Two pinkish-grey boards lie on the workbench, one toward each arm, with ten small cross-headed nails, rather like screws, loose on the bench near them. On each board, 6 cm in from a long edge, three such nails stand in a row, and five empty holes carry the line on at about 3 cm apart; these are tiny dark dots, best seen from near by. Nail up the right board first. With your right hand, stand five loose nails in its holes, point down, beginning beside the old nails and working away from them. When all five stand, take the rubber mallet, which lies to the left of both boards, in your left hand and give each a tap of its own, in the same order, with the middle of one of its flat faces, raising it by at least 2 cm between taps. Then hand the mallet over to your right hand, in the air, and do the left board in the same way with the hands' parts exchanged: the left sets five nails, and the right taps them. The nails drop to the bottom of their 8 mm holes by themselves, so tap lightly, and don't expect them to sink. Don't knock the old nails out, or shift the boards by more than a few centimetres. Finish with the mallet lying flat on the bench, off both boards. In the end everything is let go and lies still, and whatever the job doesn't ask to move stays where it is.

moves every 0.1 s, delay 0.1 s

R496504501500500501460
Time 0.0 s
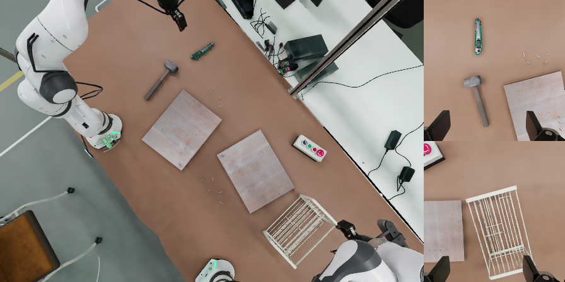C584 R620730185501600496549496413086e526677115 L461719393505600498560495420088e366679325

R491508502500501501460
R479518506500502503460
R470525508500502503460
R460535510499502504460
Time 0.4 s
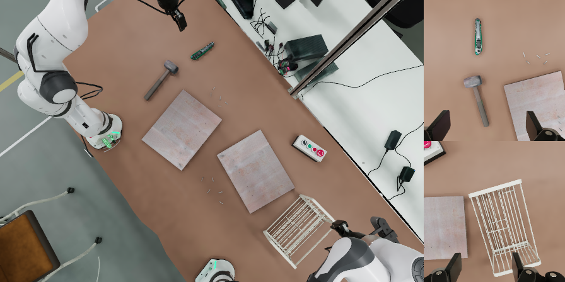C584 R612736187497600495547497412054e524676114 L461719393505600498560495420088e366679325

R455540511499503505460
R451542512499503506470
R453541512499503506481
R453541511499503506490
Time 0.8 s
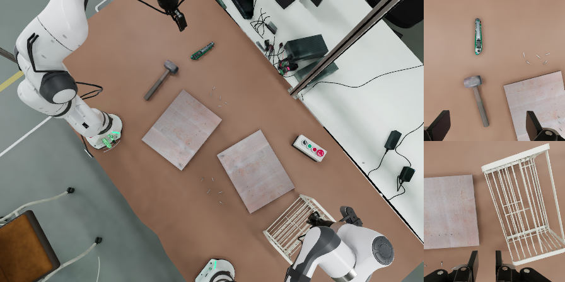C584 R590756193487599492543499410015e519675111 L461719393505600498560495420088e366679325

R453542512499503505500
R453542512499503505500
R452542512499503506500
R453542512499504506500
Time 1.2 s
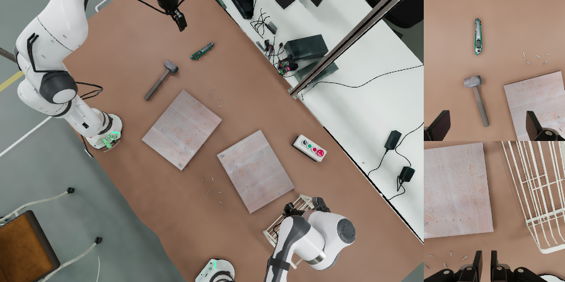C584 R572771197479597491540500408014e517675111 L461719393505600498560495420088e366679325

R454542513499504506500
R453543514499503506500
R453543513498503506500
R454543513498503505500
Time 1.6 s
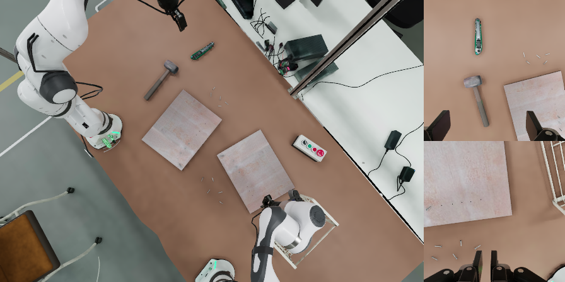C584 R552789202469595489535501406014e517676115 L461719393505600498560495420088e366679325

R454542513499503505500
R454542514499503505500
R455543513498503506500
R455544514498503506500
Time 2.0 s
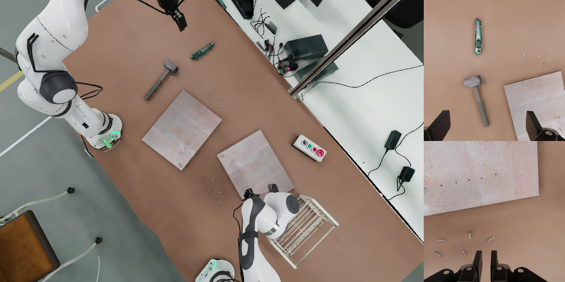C584 R532807207461591488531500405014e519678124 L461719393505600498560495420088e366679325

R456544513498503506500
R458543512498503505500
R461542512498503505500
R473537510499502503500
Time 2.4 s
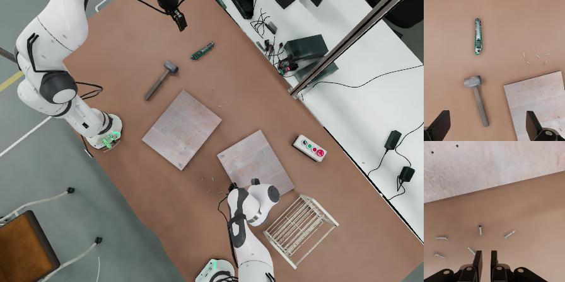C584 R514826211454587486527499404014e522683137 L461719393505600498560495420088e366679325

R483531507500501502500
R494519504
R497513502
R500506502
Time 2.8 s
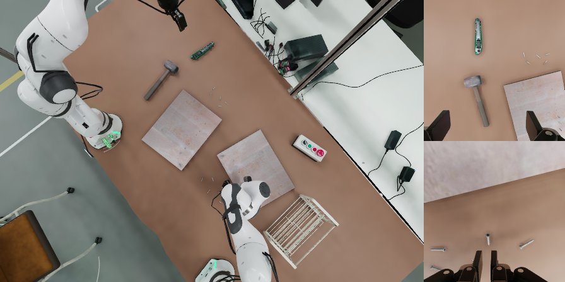C584 R510836213452587486526499404014e525688145 L461719393505600498560495420088e366679325

R499501501
R499499502
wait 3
R501505499
R502510499500499500500
R502514499
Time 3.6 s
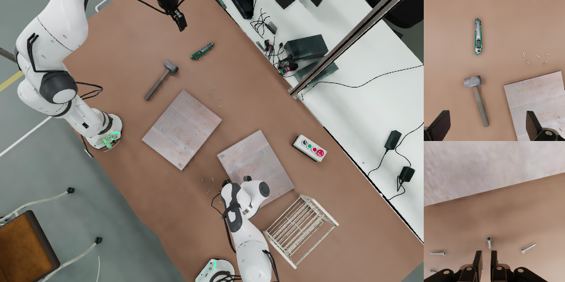C584 R510838213452587486527500404014e525689147 L461719393505600498560495420088e366679325

R502513500
R501508501
R501504500
R500503501
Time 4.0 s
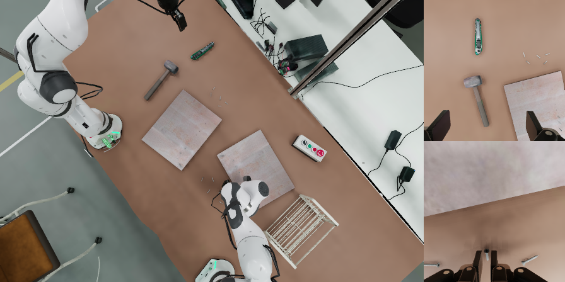C584 R510841213452587486527499404014e527691149 L461719393505600498560495420088e366679325

R500504501
R500505501
R500505501
R500503501
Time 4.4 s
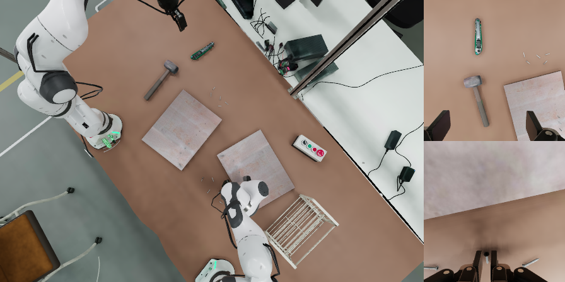C584 R510843213452587486527499404014e527691150 L461719393505600498560495420088e366679325

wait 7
R499501500
R497500499
R497500499500500500485
R498500499500500500485
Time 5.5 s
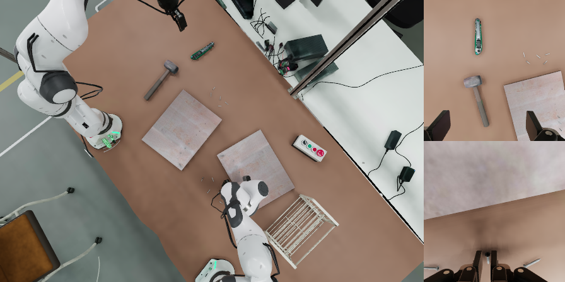C584 R509843213452587486527500404008e527691150 L461719393505600498560495420088e366679325

R500500499500500500488
R501500499500500500494
R501500499500500500495
R501500499500500500494
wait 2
R501495499
R501489499
R503482501504494502494
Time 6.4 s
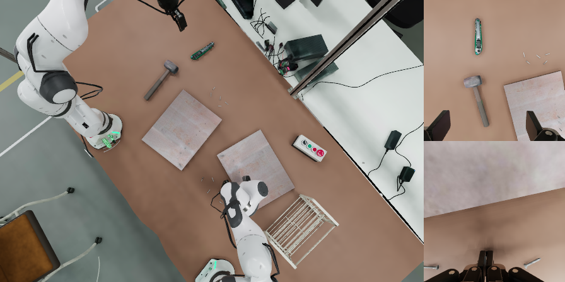C584 R510841213452587487529501404005e527690148 L461719393505600498560495420088e366679325

R505478503507489504494
R509482506512483507494
R512487508517478509494
R513490510520476510494
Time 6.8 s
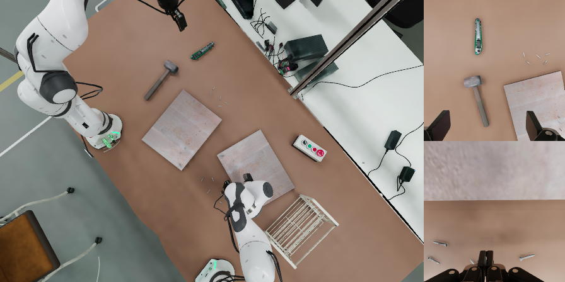C584 R513835215448585489550520416005e528689145 L461719393505600498560495420088e366679325

R513491510521475510494
R512492511522475509494
R512493511522475509494
R512494511523475508494
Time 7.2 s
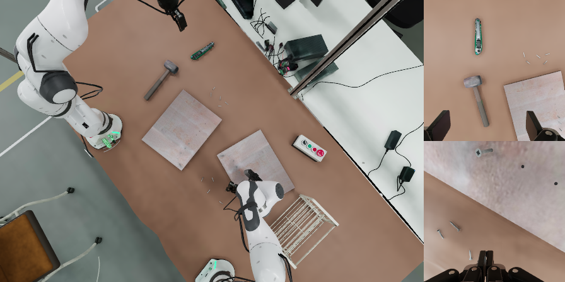C584 R519832219440580495572550452005e534691145 L461719393505600498560495420088e366679325

R513494512524476508494
R513494512525477508494
R513494510525477508494
R513495511526477507494
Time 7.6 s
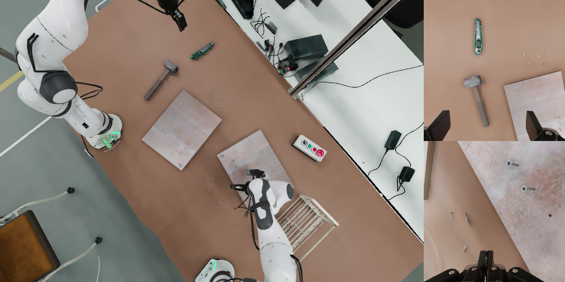C584 R525830223433574501574567502005e542694145 L461719393505600498560495420088e366679325

R513495511526478506494
R513495511527479505494
R513495511527479505494
R513495511528479505494
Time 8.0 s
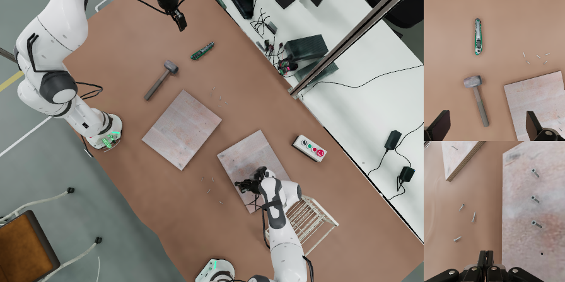C584 R532829228426567507557558558005e551699144 L461719393505600498560495420088e366679325

R514496511528479505494
R514497510528480504494
R514497510529481504494
R512499510527484503494
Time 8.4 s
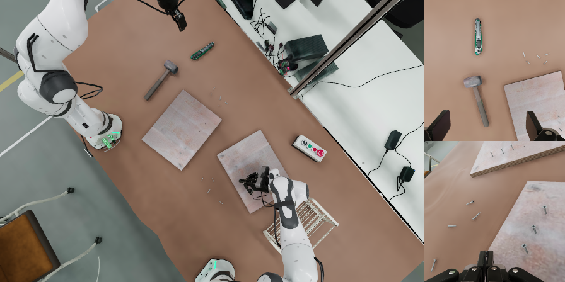C584 R537828231420560511536531588005e558704143 L461719393505600498560495420088e366679325

R512501508524486502494
R508505506517489501494
R505506505512492501494
R502508503506496501494
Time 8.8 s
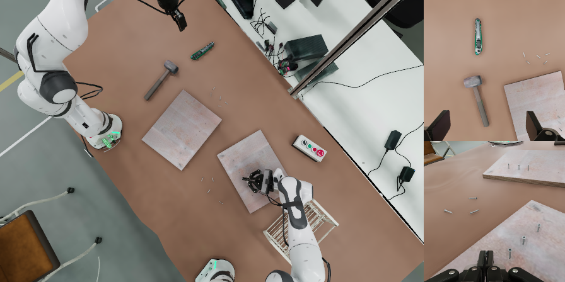C584 R540831234417554514520505598005e565711142 L461719393505600498560495420088e366679325

R502508501
R502504500
hold
R500498501
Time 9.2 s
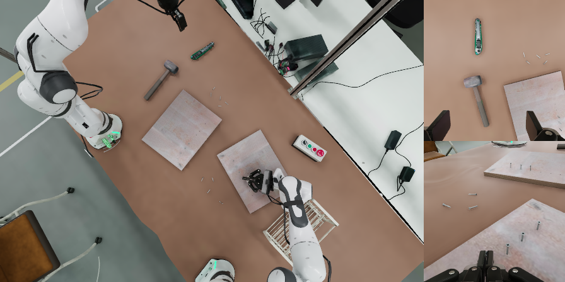C584 R541833234417553514520504598005e567713143 L461719393505600498560495420088e366679325

hold
hold
hold
hold
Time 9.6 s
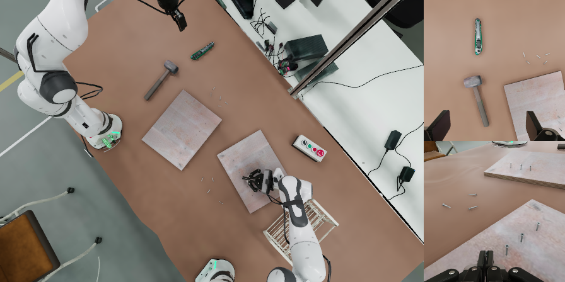C584 R541832234417554514519504598005e567713143 L461719393505600498560495420088e366679325

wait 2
R501501499
R502503499
R501505500
R500507501
R499507501
R500507501
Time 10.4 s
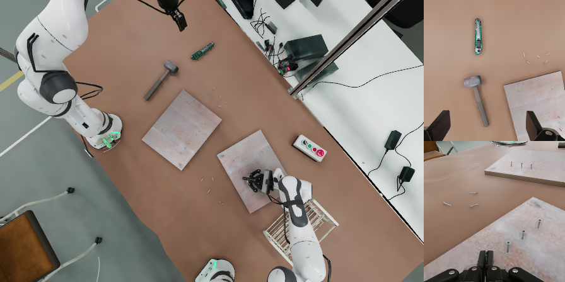C584 R541835234417553514519505598005e567714143 L461719393505600498560495420088e366679325

R499505501
R498506502
R498504502
R499503502
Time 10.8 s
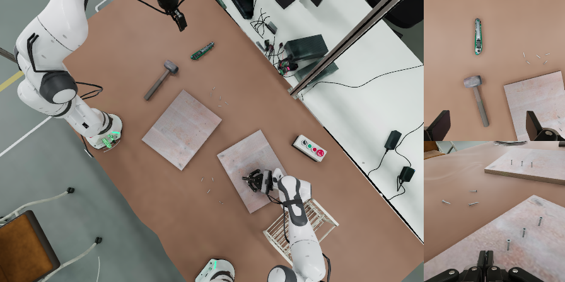C584 R541835234417553514519504598005e567714143 L461719393505600498560495420088e366679325

R500503501
R500503501
R500503501
R500503501
R500503501
R500503501
R500499501
R500496501
R501494501
R503492500
R502497500
R500502500
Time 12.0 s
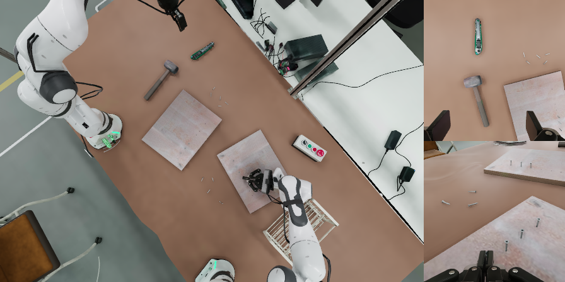C584 R542834234417554514519504598005e567714144 L461719393505600498560495420088e366679325

R499505500
R500505500
R499503501
R497505501
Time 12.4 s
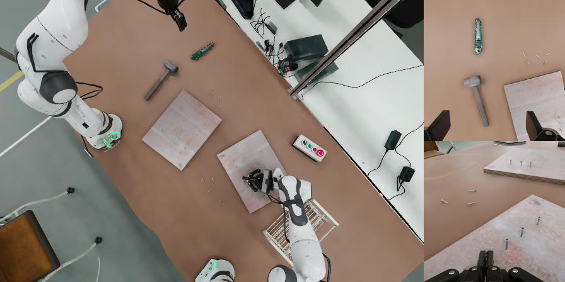C584 R541835234417553514519504598005e568715144 L461719393505600498560495420088e366679325

R497505500
R498505500
R499503500
hold
R500497500
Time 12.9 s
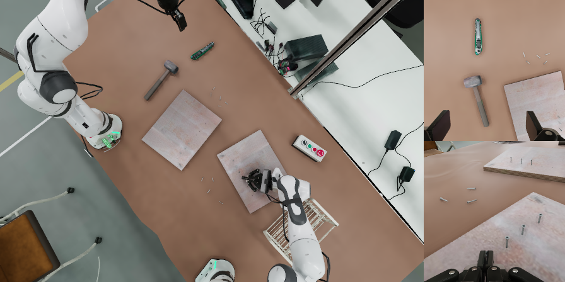C584 R541837234417554514519504598005e568716144 L461719393505600498560495420088e366679325

R499498500
hold
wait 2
R500499500501500500514
R500499500501500500510
